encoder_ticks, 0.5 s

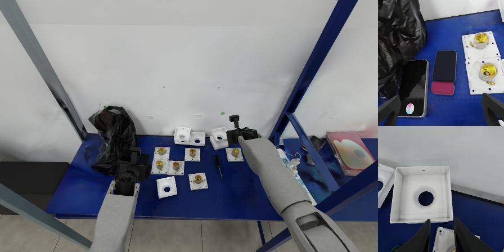R joints -31 -10 21 54 -15 -37 5, 807 -148 119, 67 19 -71, 27 -96 0, 26. L joints -5 9 0 -97 -1 41 -1, 600 301 143, 78 11 -61, 0 -98 -18, 89. Torso joints -170. Base. Camera 158 62 870, 69 1 -73, 2 -100 1
1700,1938,2292,2668,1876,1629,2105,26,1989,2156,2049,941,2041,2512,2038,89,-170,0,0,2048

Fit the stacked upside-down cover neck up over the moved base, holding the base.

1682,1936,2293,2643,1877,1632,2114,25,1989,2156,2049,941,2041,2512,2038,89,-170,0,0,2048
